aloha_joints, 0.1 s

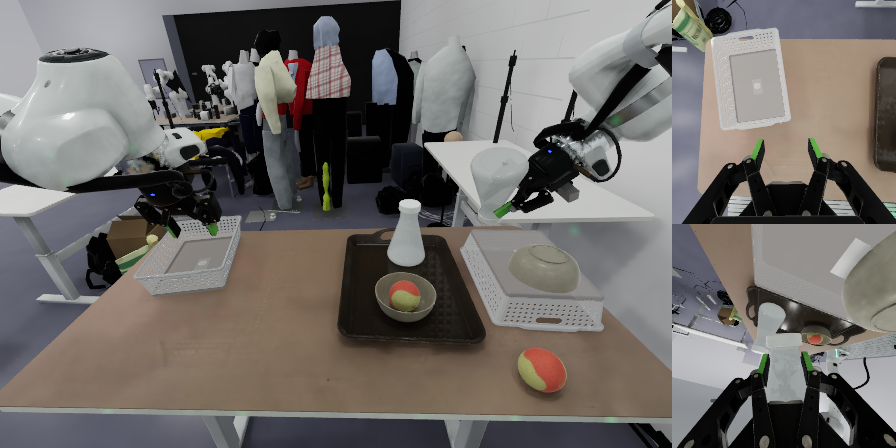R joints -5 12 -9 -103 49 100 42, 606 -371 195, 6 72 -69, -94 -20 -28, 54. L joints -19 -20 4 -139 13 139 -23, 504 284 200, 36 1 -93, 4 -100 0, 75. Camera -15 -42 496, 88 5 -48, 3 -100 -5
[-0.340, -0.355, 0.064, -2.425, 0.219, 2.432, -0.405, 0.84, -0.096, 0.207, -0.152, -1.799, 0.855, 1.740, 0.741, 0.61]

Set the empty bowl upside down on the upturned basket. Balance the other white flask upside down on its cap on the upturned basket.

[-0.340, -0.355, 0.064, -2.425, 0.219, 2.432, -0.405, 0.83, -0.159, 0.321, -0.177, -1.671, 0.915, 1.607, 0.820, 0.16]
